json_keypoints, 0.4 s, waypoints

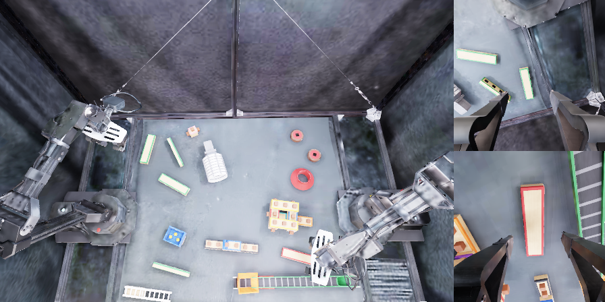R -148 -239 72, -1 4 -100, -96 27 2, 55. L 189 402 236, 0 0 -100, 34 94 0, 56. Camera -188 18 1056, 40 2 -92, 0 -100 -2
{"right": {"points": [-146.8, -244.0, 191.9, -111.7, -248.7, 71.3, -183.6, -228.7, 72.7]}, "left": {"points": [188.6, 401.4, 355.5, 202.0, 437.6, 235.7, 176.2, 365.9, 235.4]}}

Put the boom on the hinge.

{"right": {"points": [-149.7, -254.3, 184.0, -113.0, -262.6, 63.9, -186.4, -242.8, 64.1]}, "left": {"points": [188.7, 401.6, 355.1, 202.2, 437.7, 235.2, 176.4, 365.8, 234.9]}}
